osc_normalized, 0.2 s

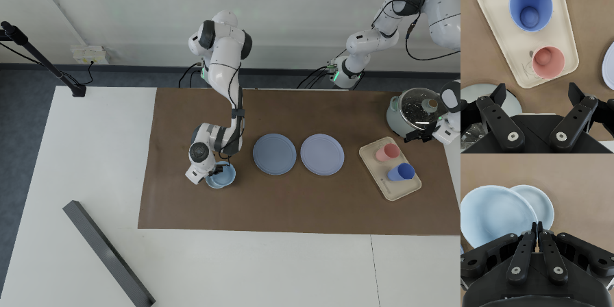R 685 -394 116, -1 4 -100, 7 -100 -4, 5. L 533 526 209, 1 -10 -100, 7 -99 10, 88. Camera 953 -294 1300, -30 -1 -95, -2 100 0

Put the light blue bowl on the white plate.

[0.013, 0.621, -0.013, 0.009, -0.015, 0.000, 1.00, 0.000, 0.000, 0.000, 0.000, 0.000, 0.000, -1.00]
